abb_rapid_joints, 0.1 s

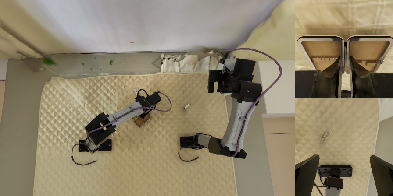R joints -12 86 109 -88 -5 -11, 273 -357 310, 44 -1 -90, 0 -100 1, 87. L joints -56 115 79 -53 0 -6, 182 28 28, 1 -2 -100, -77 -64 1, 11. Camera 70 -11 1111, 19 -1 -98, -3 -100 0
T_ROB_R: MoveAbsJ [-11.7,85.7,109.3,-87.6,-4.8,-10.9], vmax, fine, tool0;
T_ROB_R: g_MoveTo 87.0;
T_ROB_L: MoveAbsJ [-56.3,115.0,78.8,-52.8,0.2,-6.3], vmax, fine, tool0;
T_ROB_L: g_MoveTo 10.8;

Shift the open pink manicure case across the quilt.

T_ROB_L: MoveAbsJ [-56.7,116.2,78.1,-51.9,0.3,-7.8], vmax, fine, tool0;
T_ROB_L: g_MoveTo 0.0;
